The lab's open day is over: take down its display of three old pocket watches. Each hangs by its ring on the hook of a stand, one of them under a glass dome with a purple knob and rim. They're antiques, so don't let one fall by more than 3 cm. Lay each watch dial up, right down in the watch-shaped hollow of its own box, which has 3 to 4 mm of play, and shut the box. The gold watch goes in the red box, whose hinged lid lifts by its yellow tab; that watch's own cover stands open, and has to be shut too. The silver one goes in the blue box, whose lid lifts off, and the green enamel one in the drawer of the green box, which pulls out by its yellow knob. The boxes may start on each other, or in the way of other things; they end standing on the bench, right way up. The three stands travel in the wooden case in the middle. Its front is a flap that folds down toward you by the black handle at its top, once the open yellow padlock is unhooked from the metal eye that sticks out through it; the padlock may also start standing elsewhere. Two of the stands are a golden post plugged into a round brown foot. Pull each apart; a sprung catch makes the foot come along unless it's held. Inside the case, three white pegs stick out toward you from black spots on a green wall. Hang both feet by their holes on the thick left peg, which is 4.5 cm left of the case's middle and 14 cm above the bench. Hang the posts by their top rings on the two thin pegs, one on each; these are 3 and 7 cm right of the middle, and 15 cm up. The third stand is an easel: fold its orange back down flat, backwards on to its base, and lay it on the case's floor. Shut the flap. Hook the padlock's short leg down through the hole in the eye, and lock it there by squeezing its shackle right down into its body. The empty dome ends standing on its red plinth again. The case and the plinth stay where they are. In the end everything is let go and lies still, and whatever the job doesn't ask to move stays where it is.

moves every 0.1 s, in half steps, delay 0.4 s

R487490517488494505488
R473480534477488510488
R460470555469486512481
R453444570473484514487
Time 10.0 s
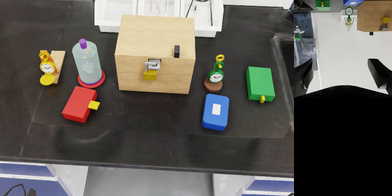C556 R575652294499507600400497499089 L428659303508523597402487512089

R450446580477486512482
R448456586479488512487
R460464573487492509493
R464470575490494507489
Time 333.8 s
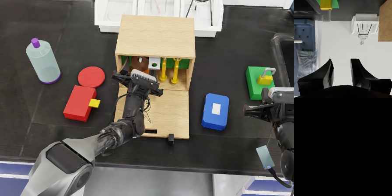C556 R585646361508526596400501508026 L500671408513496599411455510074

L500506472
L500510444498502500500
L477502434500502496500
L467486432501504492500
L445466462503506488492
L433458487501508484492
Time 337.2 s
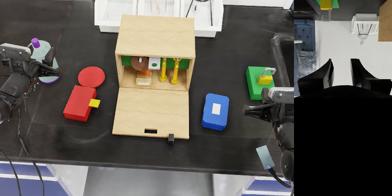C556 R585646361508526596400501508026 L427655407520516597402496521049

L471520508493492492500
L473520510493492492500
L471518510493492492500
L471520508493492490500
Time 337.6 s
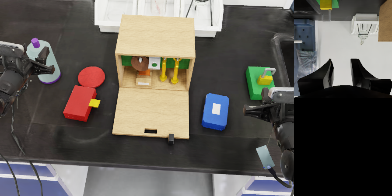C556 R585646361508526596400501508026 L422655408519518597402496520049

L474520506495492490500
L482520505495494492500
L486520505495494492500
L488518505497494492500
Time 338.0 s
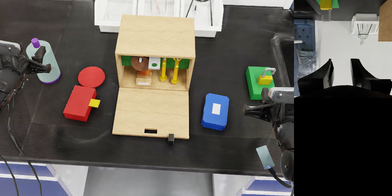C556 R585646361508526596400501508026 L419655409518520596402496519049

L488518505497494492500
L488518505497494492500
L490514505497494492500
L492506503498496494500
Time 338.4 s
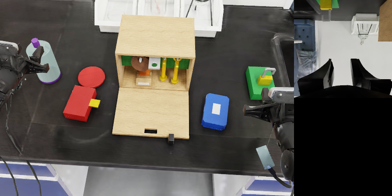C556 R585646361508526596400501508026 L418656409517520596402496518049

L494500502
hold
hold
hold
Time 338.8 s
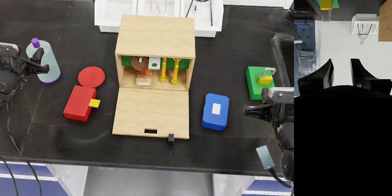C556 R585646361508526596400501508026 L417658409516521596401499517049

hold
L508504525
L514508551
L516510557
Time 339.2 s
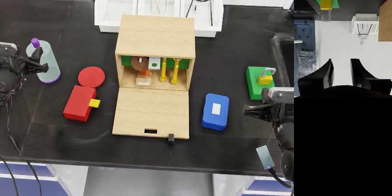C556 R585646361508526596400501508026 L416658410515521597401500515049

L520512547
L518506527
L513498511
L510494501
L510490499
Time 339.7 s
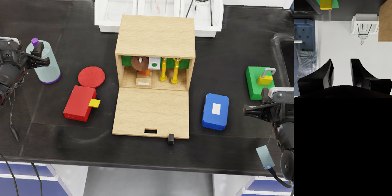C556 R585646361508526596400501508026 L416660418514521597401501514049

L510490499502502502460
L510490499502502502460
L508492499502502502466
L504492500502502500481
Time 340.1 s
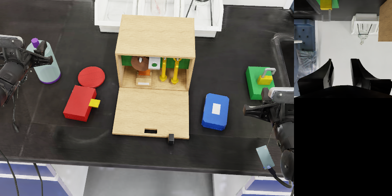C556 R585646361508526596400501508026 L417661419514522597401501514049

L502492500502502500481
L502492500502502500481
L502472498
L504452498504502500490
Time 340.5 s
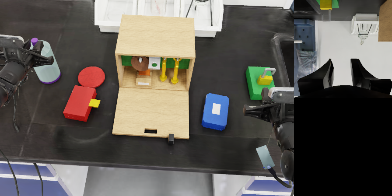C556 R585646361508526596400501508026 L417661419514522596401501515020

L504426498
L506400498
L532394502512500499490
L562398503518500499490
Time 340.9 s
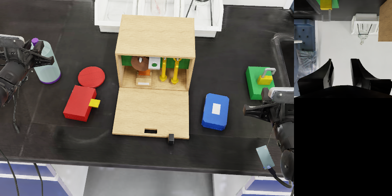C556 R585646361508526596400501508026 L418661419515523596401500516020

L583416506520500500490
L591436503516498499490
L588446499514496499490
L582446496512496499490
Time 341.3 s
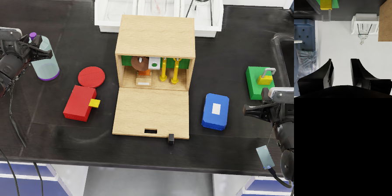C556 R585646361508526596400501508026 L420654419515524596401501515020

L581450490510498497490
L583454486508500497490
L583458484508502499490
L573472482508502499490
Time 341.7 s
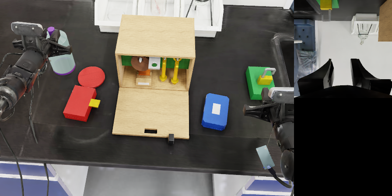C556 R585646361508526596400501508026 L435650420514521597401500514020

L559482485508502501490
L535480491508502501490
L514482497512500501490
L500488502514500501490
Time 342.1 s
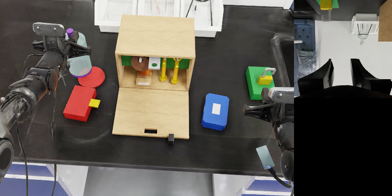C556 R585646361508526596400501508026 L451651417515524596401502516020

L494486504514498503490
L492488507514498501490
L494488506514500503490
L494484504514500503490
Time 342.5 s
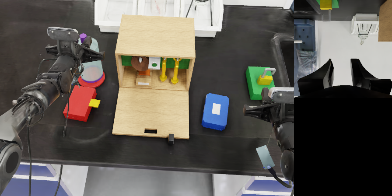C556 R585646361508526596400501508026 L457654415517526595402502517020

L496478504514500503490
L496478504514500503490
L496480506514500503490
L494486506514500503490
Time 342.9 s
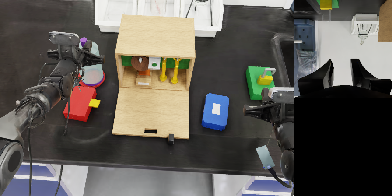C556 R585646361508526596400501508026 L457658415517527595401503517020

L496490504514500503490
L496490504512500503490
L496488504510500503490
L496488504508500503490
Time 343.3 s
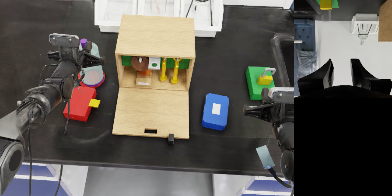C556 R585646361508526596400501508026 L457658415517525595401503517020

L496488502508500503490
L496488502508500503490
L496488502508500503490
L498490502508500503490
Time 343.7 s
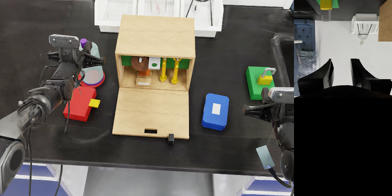C556 R585646361508526596400501508026 L457658416516523596401502516020

L498490502506502502490
L500490502
L498490500
L496490500
L496490500
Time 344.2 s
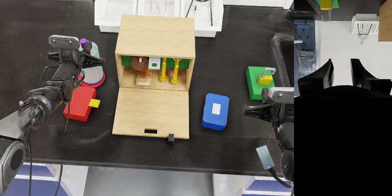C556 R585646361508526596400501508026 L457658416516521596401501517020

L498492500
L500492500
L500492500
L500494500
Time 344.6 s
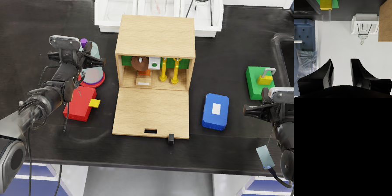C556 R585646361508526596400501508026 L457658416517521596402500517020

L500494500
L500494500
L500494500
L500494500
L500496500
L500496500
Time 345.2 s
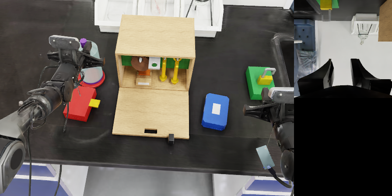C556 R585646361508526596400501508026 L457658416517521596401501517020

L500496500
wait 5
R472516502492494505500 L500500500500498500517
R446530504487488511500 L500500500500498500517
R424544508479482516500 L502500500500500500514
R436540505481486514500 L502520500494500500500
R436544499479486510500 L502538500488500501500
R429548495479486510500 L502540500488500503500
R421556494475484512500 L502536500490500501500
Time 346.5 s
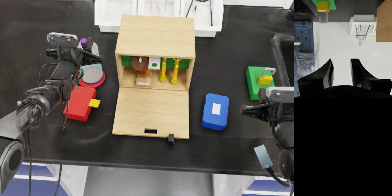C556 R582648361505529596400498505026 L456653416517516597401500517036

R437544493479488510500 L502528500492500501500
R439546489477488508505 L500516500
R434550483474488506505 L500508500
R426558480470488506500 L500502500
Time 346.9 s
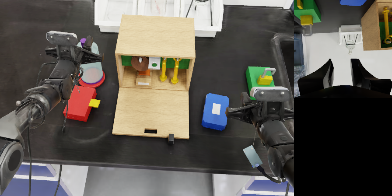C556 R571654362496538592400492499026 L456654416516517597401500516036

R440548483476492504500
R444550478474494502500 L496496480
R442554474472494500500 L493492462
R435562469468496502500 L490488449498500500500
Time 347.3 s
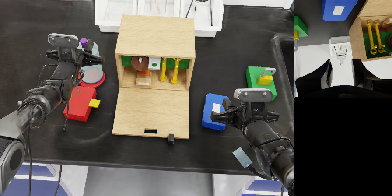C556 R559662361486549586401485493030 L456656416516520597401501516036

R454548473474498502500 L495478462
R458550469474500498500 L498476480
R453552463472502496500 L502484494
R445562458467504494500 L502492496
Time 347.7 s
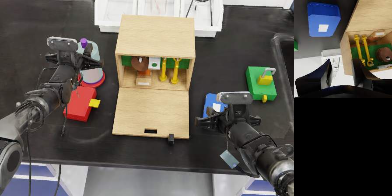C556 R549669358482558579402483490031 L455658412516523596401500516036

R459552463473504494500 L502494498
R463550461477506486507 L504494498
R467550458479508482507 L502492498
R469550456478514480500 L502494498
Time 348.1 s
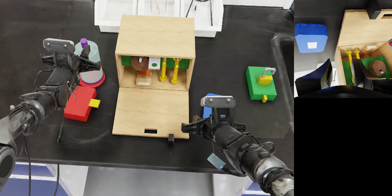C556 R540675354481567571402480492031 L454656410516523596401500516036

R477544460480512479500 L504496500
R485532467488514477500
R496524474494516476500
R502518478498516476500
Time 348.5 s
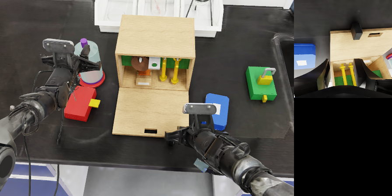C556 R531682349484575564402482495037 L454655409515522596401501516036

R509512481500516476500
R515508485502514476500
R523504488502514478500
R525502490502514478500
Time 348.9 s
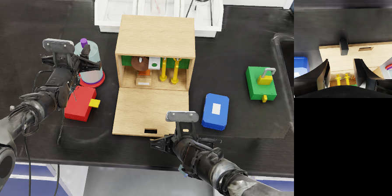C556 R523687345489578562401487500037 L455655409516521596401501516036

R525502490502514476500
R527500490504514476500
R536498493504512476500
R540496497504510478500
